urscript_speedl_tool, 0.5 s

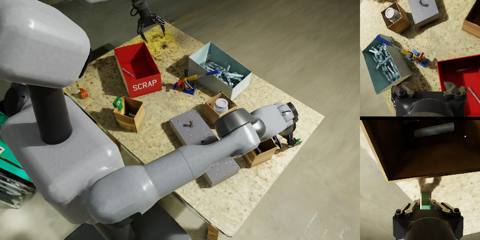R 515 1022 654, 48 87 13, -28 1 96, 24. L -113 751 1070, 29 96 0, -94 28 -21, 88. Camera 1045, 0 79 61, 100 0 0

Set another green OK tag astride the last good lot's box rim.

speedl(in_tool([-0.001, 0.001, -0.001, 0.00, -0.01, 0.00]), a=5) # right
rq_move(255) # right
speedl(in_tool([0.000, 0.000, 0.000, 0.00, 0.00, 0.00]), a=5) # left
rq_move(0) # left
